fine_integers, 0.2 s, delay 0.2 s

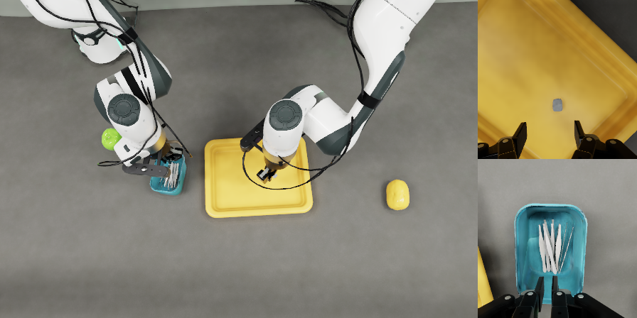R 484 -227 88, -4 2 -100, -11 -99 -1, 14. L 523 106 76, 2 0 -100, -71 70 -1, 61. Camera 838 36 1053, -34 -4 -94, 0 100 -4
48400,-22678,8844,-31219,1757,635,1357,52265,10574,7582,-12086,28790,-92,6080

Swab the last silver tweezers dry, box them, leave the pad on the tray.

48138,-22903,18719,-31303,1735,751,1316,51645,16121,17136,-12113,29010,-31,6032
